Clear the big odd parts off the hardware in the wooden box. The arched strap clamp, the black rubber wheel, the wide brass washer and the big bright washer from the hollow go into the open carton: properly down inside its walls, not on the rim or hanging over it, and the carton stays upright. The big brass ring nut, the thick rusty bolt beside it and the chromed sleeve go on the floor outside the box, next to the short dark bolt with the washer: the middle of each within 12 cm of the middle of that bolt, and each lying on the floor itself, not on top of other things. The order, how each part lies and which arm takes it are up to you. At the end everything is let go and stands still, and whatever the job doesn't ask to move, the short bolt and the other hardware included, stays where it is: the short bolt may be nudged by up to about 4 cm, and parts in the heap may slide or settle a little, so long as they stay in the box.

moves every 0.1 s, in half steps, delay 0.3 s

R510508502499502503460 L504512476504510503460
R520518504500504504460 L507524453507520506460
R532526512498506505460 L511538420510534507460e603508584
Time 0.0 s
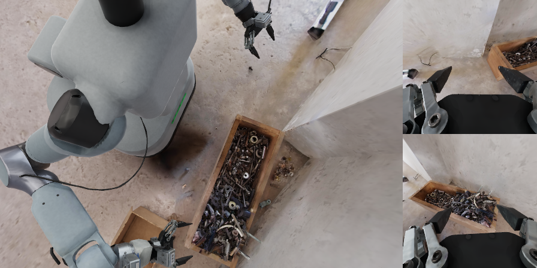C580 R502680194582557502503500400101e380643259 L572685371564558450439499421101e439644423

R536532512498508505475 L514548401513544509472e644510596
R546538518499508507487e508506485 L516558387515550513483
R551544516498508510495e511506475 L519560381517552512493
R559546523498508510500 L519562379517552512500
R563548521498512510500 L519562379517552512500e741484511
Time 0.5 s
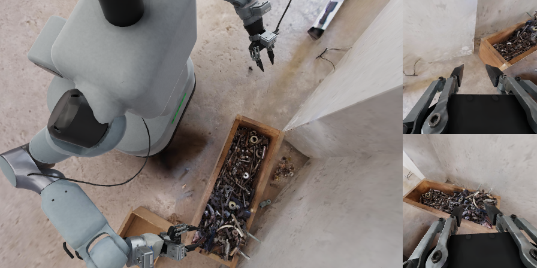C580 R509688195578562495495498400048e383646258 L575695351541568439417500444045e466646436

R566546524498510510500 L518560388517550512500e737466489
R571544524499510512500e515462394 L516558402520548510500
R573540524503506516500e518390306 L509542414523544502500
R563552526504502527500e555374282 L506530429528542494500
R560556525505502531500e601402314 L496526444535546486500
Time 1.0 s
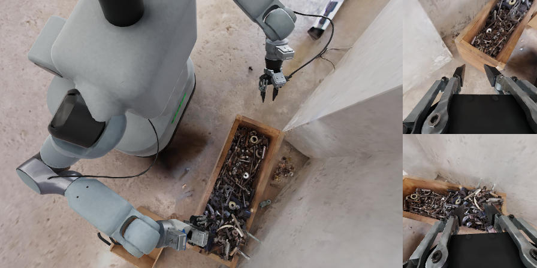C580 R525699199572568486485497401047e392647245 L578710321504580440401494487044e519642438

R563544521506502526500 L493524446542552481500e694338377
R564538514504502522500 L489524443548558475500e690314326
R565536512504502522500e632462414 L493526448553564471500e668304278
R550538503502506523500e627462432 L505534463557566467500e626322254
R543540493500508524500e622468450 L519538475556564465500e572362252
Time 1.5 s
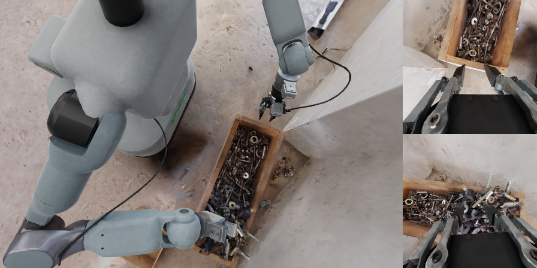C580 R542710206555583489481500402047e412628207 L573715302491591460402500522044e558622414

R531538490499508522500 L519550478530534479500
R523530487498508519500 L508572479510506493500
R512524492498506514500 L500590491
R509518491498504510500 L496592491e492546455
R504510494501502506500 L500572500e495528465
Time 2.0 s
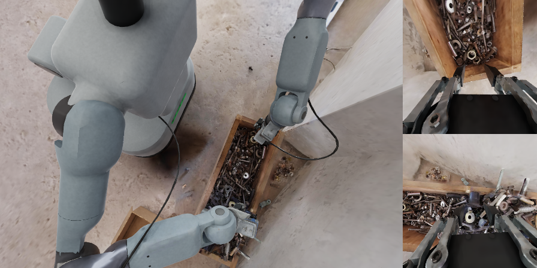C580 R551719207537592489475498403047e438622195 L572727292499600492418504558044e577600373

R500504496e516478492 L504548503
L505524502
L501510502
hold
hold
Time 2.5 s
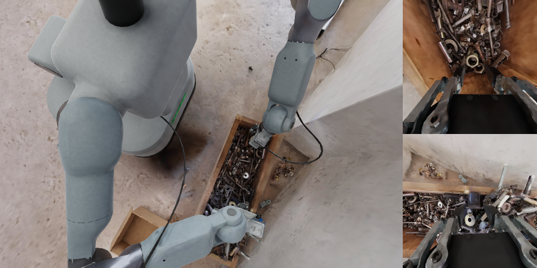C580 R552722206532594488473497404047e446619193 L572742291499600493418503557044e576609365

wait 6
R502504499499502498500 L500504500
R504508498500504500500 L501506497499500503500
R502512499500504500500 L501508497
R503510501e515486495 L504506500
R502510499500502500500e517480494 L502506499e500486487
R505508496500504500500 L501506497e501484482
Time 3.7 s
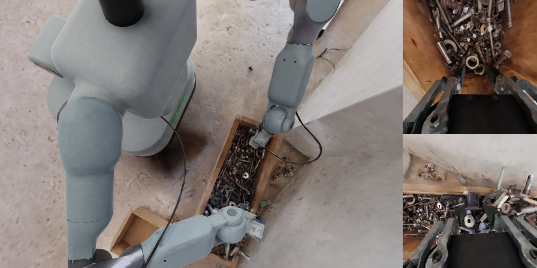C580 R553722206533594488471498404047e447619193 L572743290499600493418503557044e576609364

R505510496 L506504499497502499500
R503508501 L504504500
R502508499501504502500 L504506503
R504510500e518488496 L501508502e499494487
R506512499502504499500e518484496 L503508501e500492485
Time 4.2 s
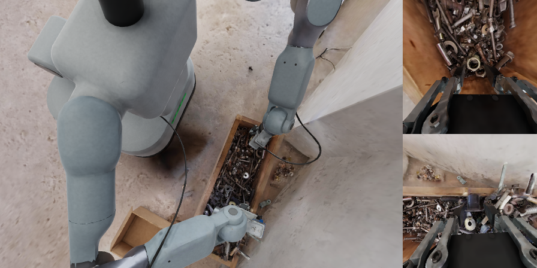C580 R554724205533594487469498405047e450617192 L572744289498600491419504558044e576608362

R504506498 L504502500
R502508499 L504502500
R504510500500502500500 L504504498
R506512499 L501508497
R503510501e514488498 L499506498
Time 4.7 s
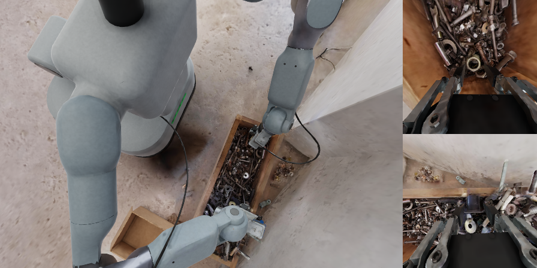C580 R555727205532594487466499406047e452616192 L572746290498600492419503558044e576608361

R500510500e514486498 L498506501
R504508498 L500506500
R504510500 L500506500e499496489
R504508500 L499504498e499494489
R501504502 L502504499
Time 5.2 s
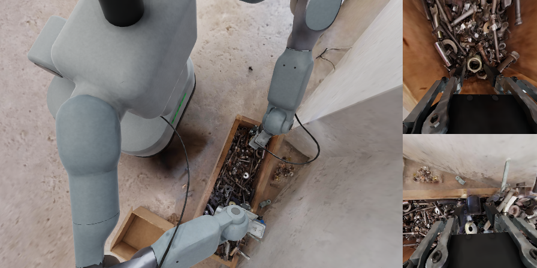C580 R556729204532594487465499406047e455615192 L572748289498600491419503558044e575609360

Re510486498 L504508498
R500500500 L500500500
R500500500 L500500500
hold
hold
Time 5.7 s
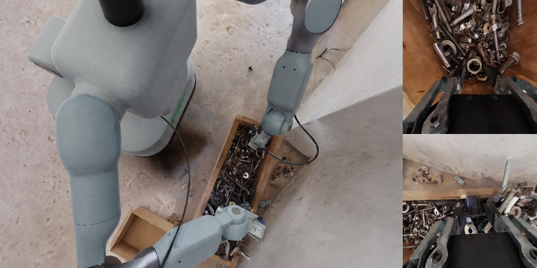C580 R556730204532594487465499406047e456614192 L572748289498600491419504558044e575609359

hold
hold
R500500500500502500472 L501500502500500500475
R500500500500502500472 L500500500500500500475
R499502503500500500481 L500500500500500500483
R500500500500500500486 L498500501500500500486
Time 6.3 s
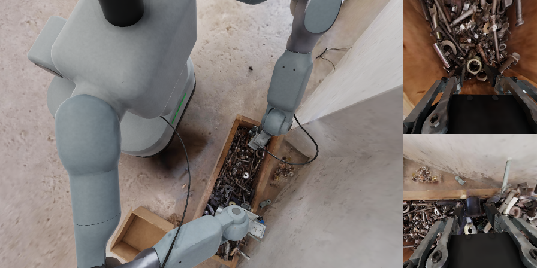C580 R556730204532594487464499407039e457613192 L572748289498600491419503558036e575609359

R500500500500500500486 L498500501500500500486
R500500500500500500486 L500500500500500500486
R500498500 L500496500
R500494500 L500492500
R500486500 L500488500
R500478500 L500484500
R502460499505500511490 L500472500
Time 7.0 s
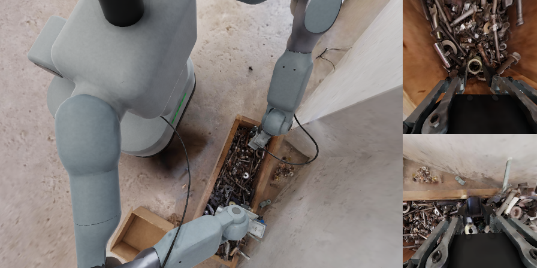C580 R556730204532594487465499407034e457613192 L572748289499600491419504558034e575608359

R504446498509500524490e536466497 L499460498
R516430492509500529490e579420499 L502444495
R512430492512500534490 L500434496
R508454479503500521490 L502434495
R501474464495500509490e551420514 L500440496
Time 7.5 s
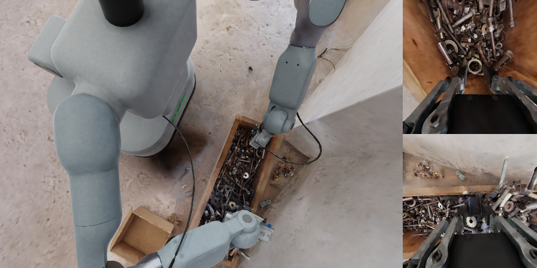C580 R554721207516599495464501407034e462606192 L572740290498600492419503558034e576603361

R497492475 L500466496e501466497
L500488496e498480492
R503496501
R504496503
R504496503 L499498498
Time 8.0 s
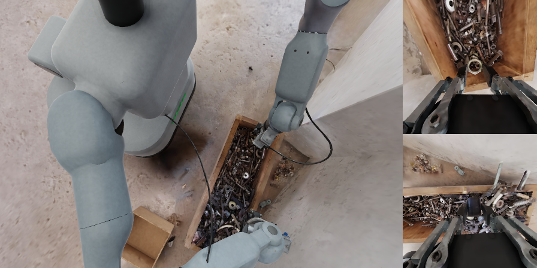C580 R555716204507600496465499406034e477588193 L572730289498600491418504558034e577594363

L499498498
L499498498
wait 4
R489482496500502500490 L500480500
R479460492499504498490 L501460502
R440472475498510496490 L504436514
R405494467498516496490e404484483 L504424527
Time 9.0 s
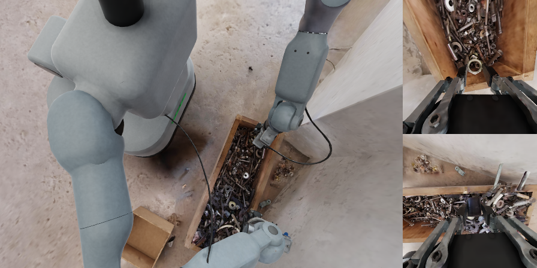C580 R555714205507600497464500407034e473587193 L572728289498600492419503558034e577591364

R374510457497520499490e381494487 L500452562495500504490e497440565
R372508458496520497490 L494486591490500507490e495458593
R370508457497520495490 L496526619493498508490
R370508461497520495490 L492544610493500508490
R371508461497520495490 L492554605493500508490
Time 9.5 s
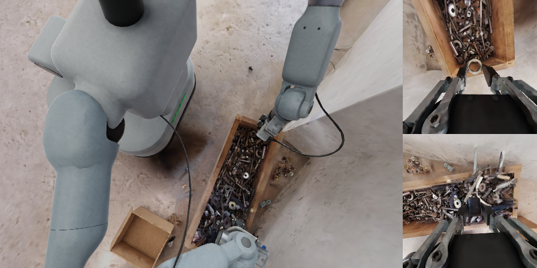C580 R532711194510599493451499413034e449586191 L573716300496599487419504558034e576582375

R374508462497520495490 L491556608493498508490
R375508459498522496490 L492556610493498508490
R377506458498522496490 L493554607493498508490e473538594
R379504453497522493490e394494571 L495554608494498507490e468540592
R372506453497522495490e416464566 L497556607493496508490
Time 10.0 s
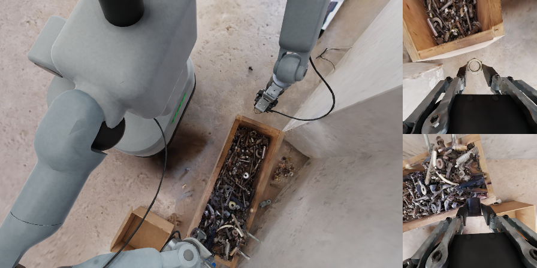C580 R498714183513598488436499423034e411594200 L571728326490597479419504559034e573585399

R363508451496522497490 L498556605493496508490
R365508448496522497490 L501558612494496507490
R369530451496526495490e471444533 L501556612494498505490
R378548451496528495490e500436504 L502556614494498505490e463540557
R394584466499514503490 L500558615494498505490e463544553
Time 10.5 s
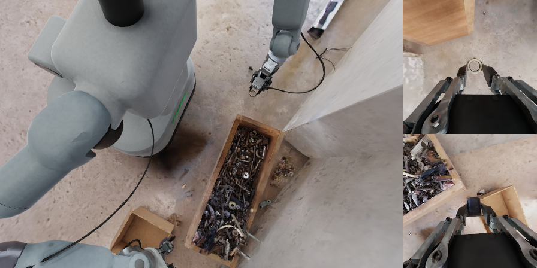C580 R467715172516597483422502437034e390593214 L570742352483594471419504558034e566593417

R419612474499506503490 L505556610494496505490
R452630487 L505562601495496504490
R470636492e638524394 L506570599495498504490
R484628494e686530387 L502578570
R474622497500496509490 L506582537e499574478
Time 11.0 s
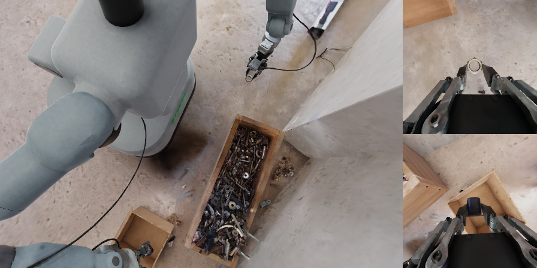C580 R448737164518596479415504447034e398590210 L569755377479591463418504557034e560604425

R466598498500496509490 L504566509e496564482
R471574496499496507490e609564478 L503554507
R477550493e568548490 L505540506
R485536496 L504530505
R488518492 L504516505502500499514
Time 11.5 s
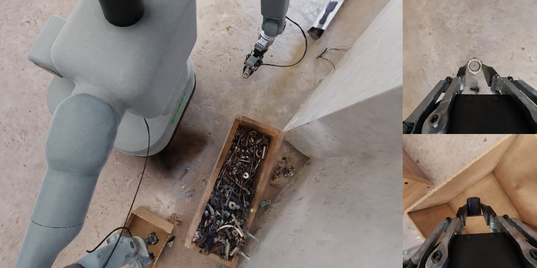C580 R448764164517596479415504448034e432600192 L569772385477590462418503557034e560617421

R496506495 L504506503502500499512
R498500496 L504500503500498500509e493502508
L501500502e493502508
L501502506
L501502506
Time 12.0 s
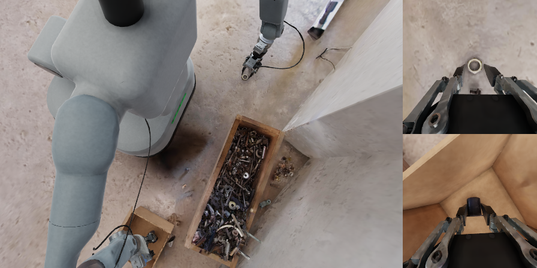C580 R447769164516596479415503447034e440607191 L569776385477590463418503557044e560622419

L501500506
hold
hold
hold
hold
